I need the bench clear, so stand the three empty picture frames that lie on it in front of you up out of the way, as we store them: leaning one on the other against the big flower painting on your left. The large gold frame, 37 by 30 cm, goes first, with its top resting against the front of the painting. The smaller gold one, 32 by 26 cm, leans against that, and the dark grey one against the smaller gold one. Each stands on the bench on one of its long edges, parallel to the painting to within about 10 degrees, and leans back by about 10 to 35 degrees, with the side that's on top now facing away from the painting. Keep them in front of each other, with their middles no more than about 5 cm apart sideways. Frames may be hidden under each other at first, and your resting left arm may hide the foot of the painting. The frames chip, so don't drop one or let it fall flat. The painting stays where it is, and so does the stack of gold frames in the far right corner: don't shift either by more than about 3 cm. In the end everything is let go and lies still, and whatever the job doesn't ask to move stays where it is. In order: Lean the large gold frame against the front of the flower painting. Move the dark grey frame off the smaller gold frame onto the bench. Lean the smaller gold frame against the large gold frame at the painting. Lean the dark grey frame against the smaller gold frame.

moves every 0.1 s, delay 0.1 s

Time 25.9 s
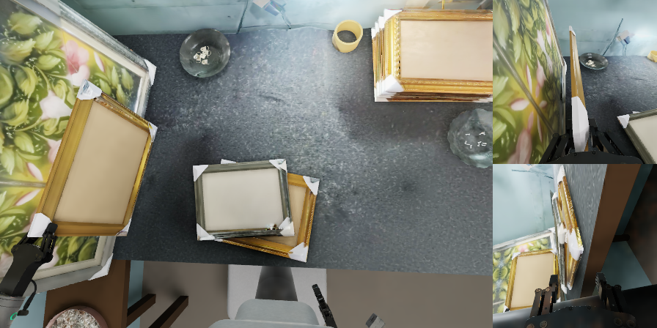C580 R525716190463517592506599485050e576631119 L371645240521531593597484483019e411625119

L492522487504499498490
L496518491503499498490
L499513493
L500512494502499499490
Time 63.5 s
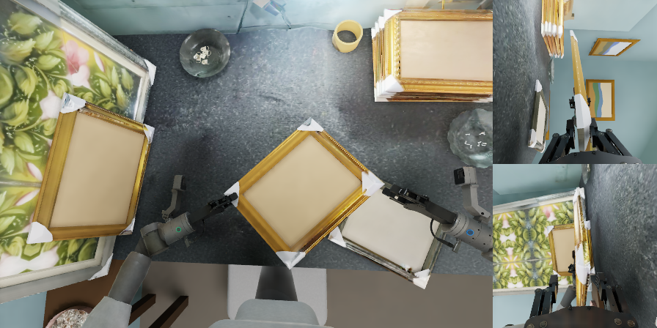C580 R567680259415510551506599491050e620619167 L471687257588500547496400508019e393647160

R512519470496511496500 L474475498506496512490
R509520468496512496500 L474476497506497512490
R508520468496511496500 L476476498505497511490
R507520467496511497500 L475476498505496512490
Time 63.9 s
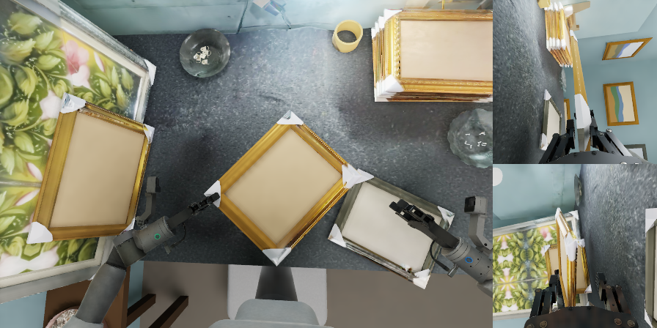C580 R572685250426513566507599488050e622609162 L460676257585510552512401499019e385635153

R509519469496512497500 L474476498506496513490
R508518471496512497500 L475477498506496512490
R508518469497512497500 L474477498506496512490e506484476
R510518468497513497500 L472477498506495513490
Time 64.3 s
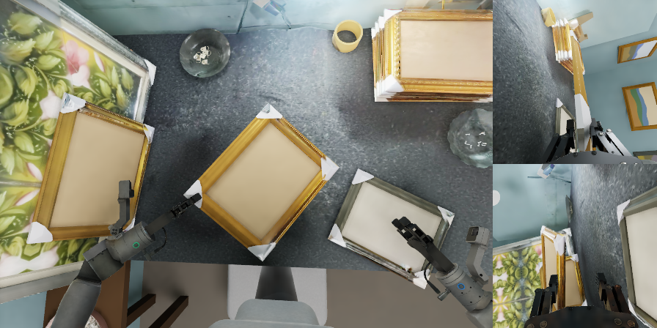C580 R576690239440518578508598484050e621605157 L450667256579519558529405492019e383625146

R510516471497512498500 L475480499505495512490
R510515470498513498500 L475482497505496512490
R512515467498514498500 L472483496506496513490
R510515467498512499500 L473485497506496511490
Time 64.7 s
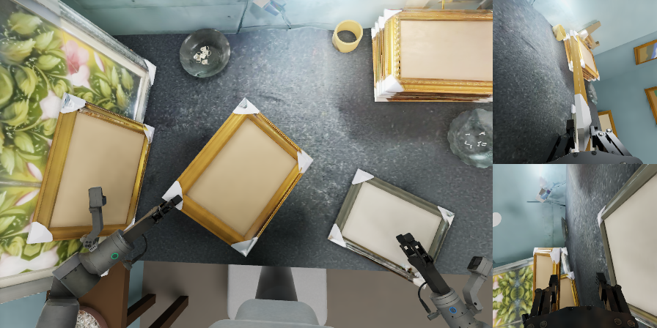C580 R580695229456520588507598482050e617606146 L440659256572527564545412487019e387620137

R512514468499512498500e481506469 L475487496506496511490
R514514466499513498500e478507467 L475488495506495512490
R515514465499513499500 L474489495506495511490e520503482
R515512465499512499500 L475491494505496511490e520506485
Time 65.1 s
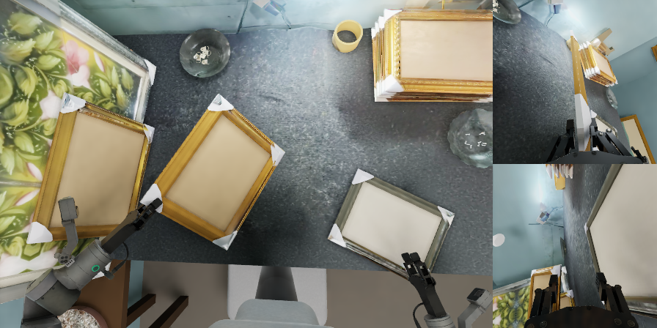C580 R586699216474520594505598481050e610609135 L430654254563532571560422483019e393618129

R515511465499512499500 L474492495506495511490
R516511464500512500500 L474492495506496511490
R510509474499507500500e477506479 L483496496504497507490
R511509475499507500500e475507479 L483498495504497507490e515505492
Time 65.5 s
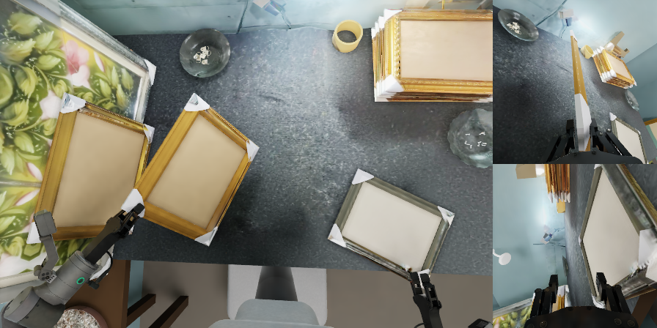C580 R591702204489518598502598482050e602612126 L420651251554536576571433481019e400619123

R517508471501510499500 L479499493505496510490e520507490
R517511464501511499500 L473498493506495511490
R510509476500507500500 L482497495504497507490
R506519482499506500500e475517490 L479501493504496508490
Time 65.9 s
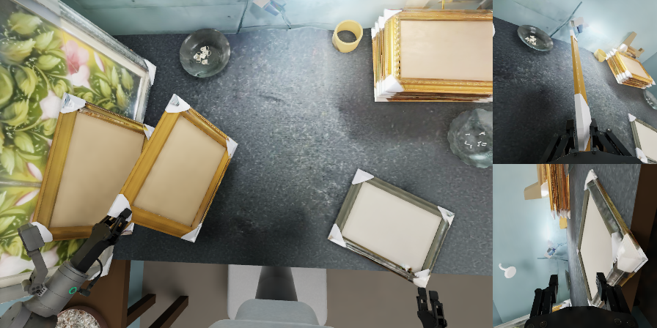C580 R597704193502516599500599484050e592615120 L413651249546537581580443480019e407620120

R506528483500506500500e469529493 L471504490506495513490e523505491
R507527485500506500500 L473504490505495511490e522508493
R502528495 L474501491506495510490
R496530500 L473501490507496511490
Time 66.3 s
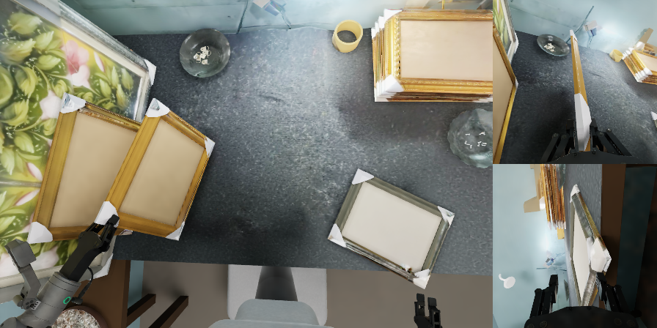C580 R600713187510515598498599485050e583624119 L404652245537537585588457480019e413621117

R494529503e482528508 L473504490505495511490
R497518502e484517503 L484503494503497506490e512508499
R502508499 L487502495502498505490e511510500
R501504498 L485500496503497505490
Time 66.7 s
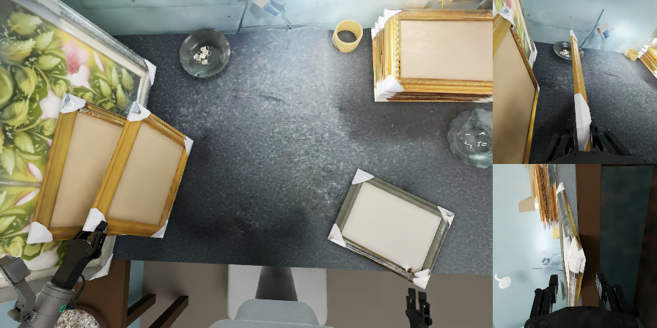C580 R598720188510514598498599486050e578633121 L396653242529535589593469482019e419622115

R498503498 L484500496503497506490
R498503499 L488501496503498505490
R499503499e492501497 L490501497502498504490
R499503498e490501496 L493501498
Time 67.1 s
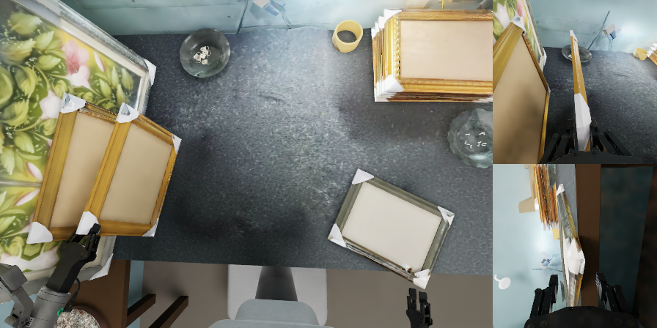C580 R598721188509514598498599486050e578633121 L391653240524534591596476483019e422624115

R501503498 L493500499501499502490
R500503498 L491501498502498503490
R499503498 L490501497502498504490e506505501
R499503498 L492501497502499503490
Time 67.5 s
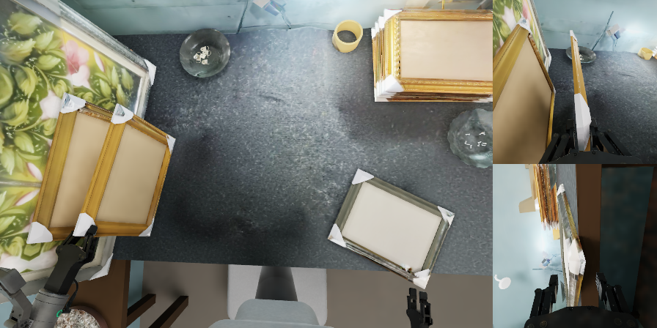C580 R599720188510514598498599486050e575633120 L389653239522533592597479484019e423624115

R498504498 L494499499
R498504498e495501498 L496500500
R498504498e495500498 L498500500
R500503498 L498500500
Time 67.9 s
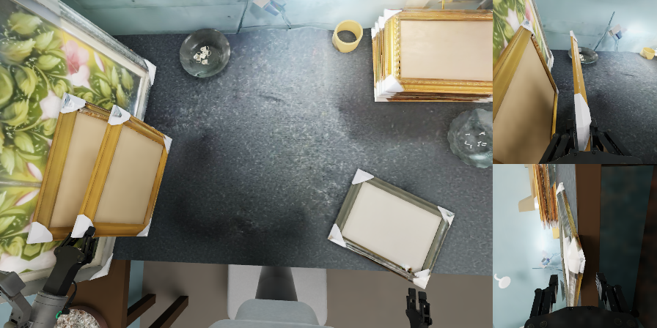C580 R598720188510514599498599486050e575633120 L388653239521532592597481484019e424625115

R500503498 L498500501
R499503498 L498500501
R499503498 L498500501
R499503498 L498500501
R499503498 L498500501
R499503498
R499502499
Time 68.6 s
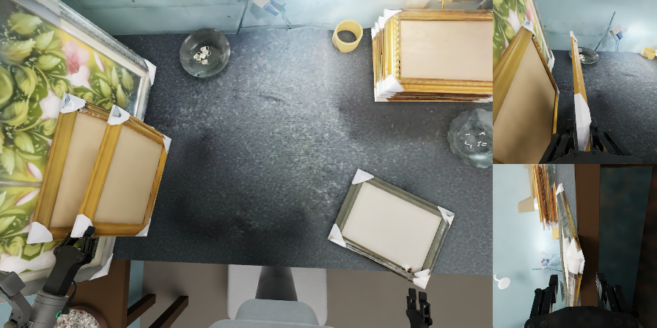C580 R598721188510515598498599485050e574633120 L388653239521532592597481485019e424625115

hold
hold
hold
L492508497501499500490
L485516495503499501490
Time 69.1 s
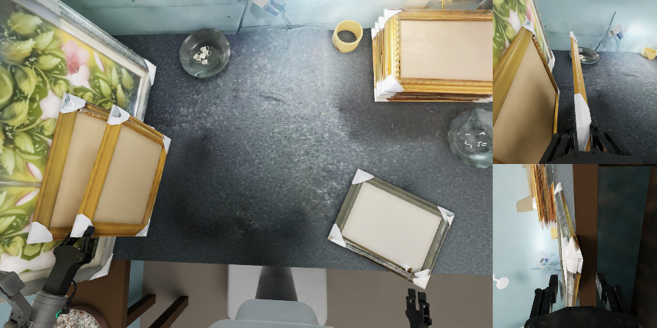C580 R598721188510516598498599485050e574633120 L387654239520531593597482485019e423626115

L481521494504499500490
L482521494504499500490
L485519494503499499490
L489517495503499499490
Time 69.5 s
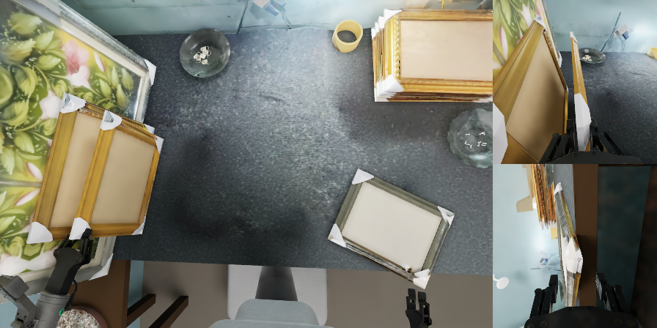C580 R598721188509516598498599485050e574633120 L379662236519527595597484485019e423629117

L495513497
L497512497501499499490
L499508497500499499514
L499505497499499499508
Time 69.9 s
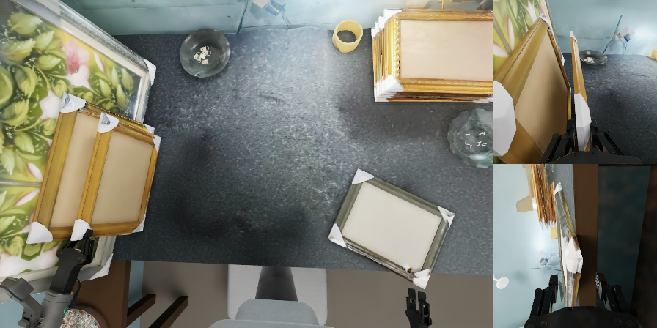C580 R598721188509516598498599485050e574633120 L378665236519523595597484485019e423632118

L496504498497494497513
L493504499496489495506
L494503499496488495505
L494503500496488495500
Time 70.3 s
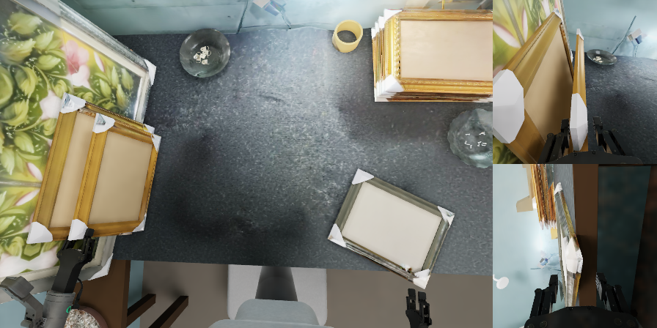C580 R598721188509516598498599485050e574633120 L376667236510526596598479496032e426632117

L496502489497493496500
L499501478e507482489
L499502471e507477487
L500505468
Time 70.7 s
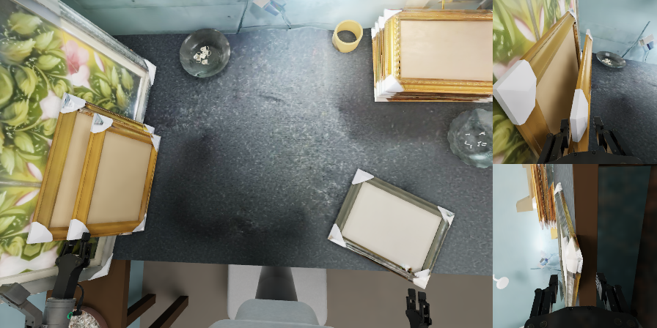C580 R598721188509516598498599485050e574633120 L374666231503527596597475504033e431629115

L514504476498500496507
L527503483497501494507
L535502489497502493500
L536502492496503490500e513478492
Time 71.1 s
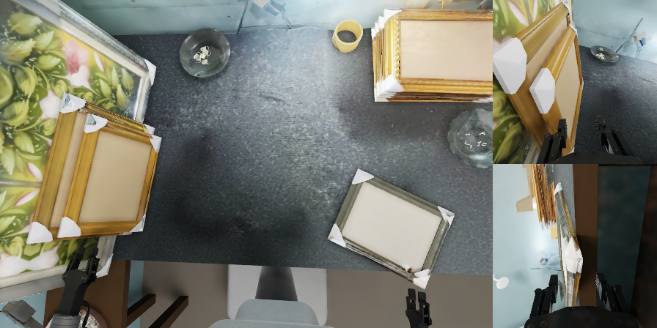C580 R598721188509516598498599485050e574633120 L381667223506529595596471503039e436622112

L538503496495504488500e507479493
L533504497495504489500
L531502501495504487500
L532502504494505484500
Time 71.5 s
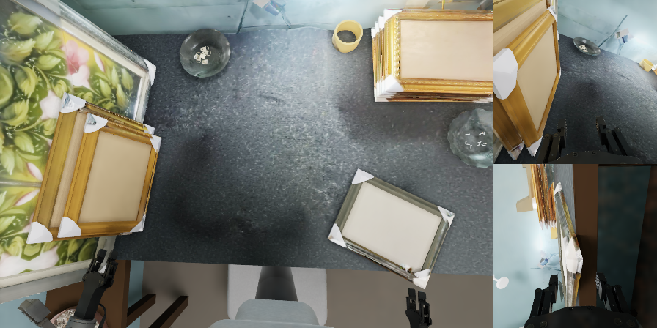C580 R598721188509516598498599485050e574633120 L395667222515533593590456500039e439616109

L533502507494506482510
L531503508494506482510
L529503509493506483507
L529502509493506483500
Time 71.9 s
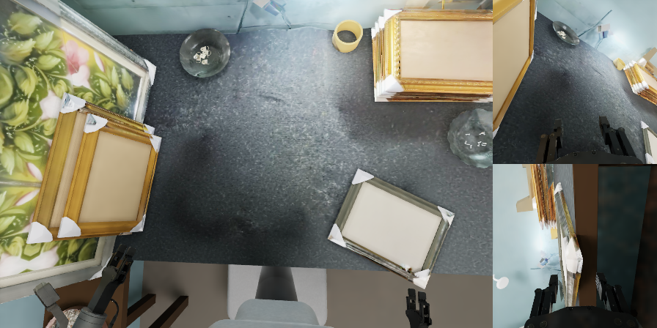C580 R598721188509516598498599485050e574633120 L408668225533535588574433499049e434615110

L529501509494506482500e488514505
L529502509494506482500e489518507
L528501510495506483500
L528502509494506483500
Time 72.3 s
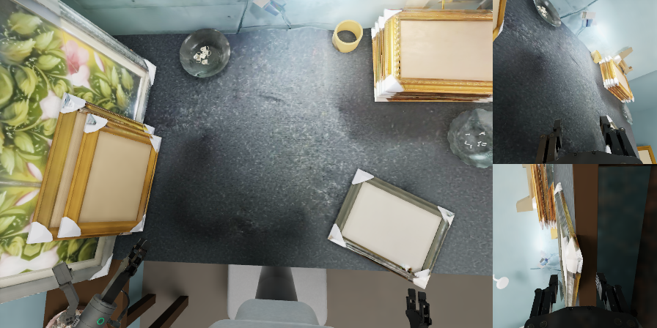C580 R598721188509516598498599485050e574633120 L419668229546532583557418500049e428619112

L528502508494506482500
L528502508494506482500
L526503508494506484500
L523502507495505486500e474500508
